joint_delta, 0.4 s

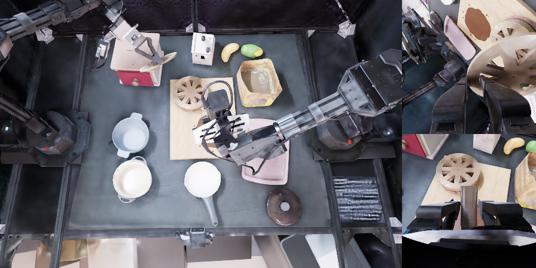R joints 19 12 11 -49 77 110, 12 -51 149, 71 20 -68, 28 -96 1, 24. L joints 50 1 17 -54 78 -147, 157 105 223, -51 -61 -61, 63 22 -75, 16. Camera -282 -15 874, 32 0 -95, -2 -100 -1

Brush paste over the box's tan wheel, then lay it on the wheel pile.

R491503516569448473476 L471601475351568514484
